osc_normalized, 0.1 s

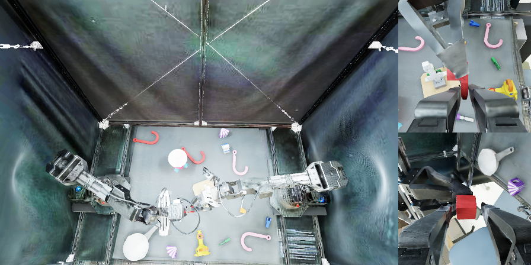R -110 36 328, -28 82 -50, 7 -50 -86, 36. L -117 63 313, 8 -71 -70, -100 -5 -6, 7. Camera -219 16 1240, 44 -1 -90, 1 -100 1

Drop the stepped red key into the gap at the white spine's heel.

[0.000, -0.002, 0.003, 0.000, 0.000, 0.000, -0.20, 0.000, 0.000, 0.000, 0.000, 0.000, 0.000, 1.00]
